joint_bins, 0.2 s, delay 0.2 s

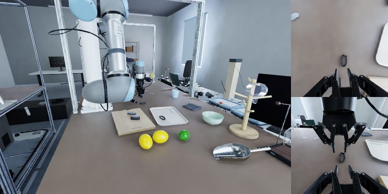R joints -1 -65 92 -61 34 75, 328 -74 36, 81 13 -57, 16 -99 0, 42. L joints -24 -146 -79 -89 -106 -83, 385 -53 76, 0 0 -100, 15 -99 1, 40. Camera 49 -1247 464, 29 91 -31, 95 -31 0

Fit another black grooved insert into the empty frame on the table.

128 128 128 128 128 128 121 127 129 122 134 127 129 117
